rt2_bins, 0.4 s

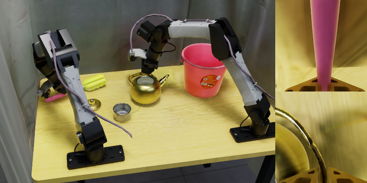R 378 55 86, 17 34 -92, 98 -19 11, 7. L 385 397 24, 12 -41 -91, 95 30 -1, 1. Camera -731 306 852, 78 -16 -61, -20 -98 0

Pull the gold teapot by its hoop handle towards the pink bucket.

0 114 136 128 128 128 186 255 128 128 128 128 128 128 253
